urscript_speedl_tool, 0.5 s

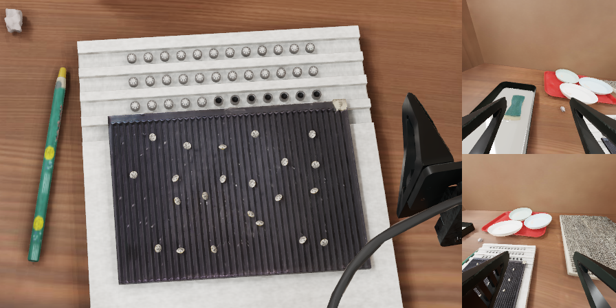R 214 573 239, -19 24 95, 98 5 18, 95. L -254 552 242, -3 9 100, 99 -11 4, 95. Camera 730, 7 94 33, 100 -7 0

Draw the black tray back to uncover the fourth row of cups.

speedl(in_tool([-0.045, -0.114, 0.016, 0.02, -0.63, -0.03]), a=5) # right
rq_move(0) # right
speedl(in_tool([0.000, 0.000, 0.000, 0.00, 0.00, 0.00]), a=5) # left
rq_move(0) # left
